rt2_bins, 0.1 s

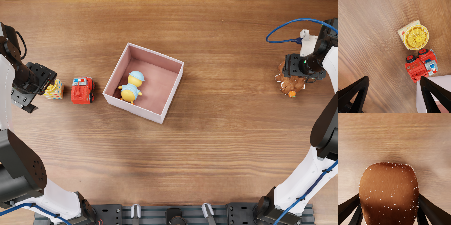R 433 -391 59, 27 -3 -96, -11 -99 0, 65. L 325 361 146, 5 1 -100, 88 -48 4, 76. Camera 29 25 884, 31 -1 -95, -1 -100 1

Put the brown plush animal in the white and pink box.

0 129 129 139 126 124 128 190 128 128 128 128 128 128 54
